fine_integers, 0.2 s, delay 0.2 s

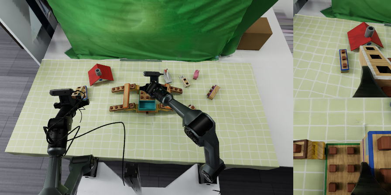R 421 -12 112, 52 3 -86, 5 -100 -1, 31. L 274 343 260, 82 13 -55, 17 -99 2, 31. Camera -83 -6 977, 45 3 -89, 5 -100 0
42062,-1204,11214,-30067,-734,-8398,3109,27426,34320,26042,-27012,-2440,-14500,3096

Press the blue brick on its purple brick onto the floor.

42122,-1281,10951,-30149,-790,-8325,0,27428,34313,26041,-27016,-2452,-14508,0
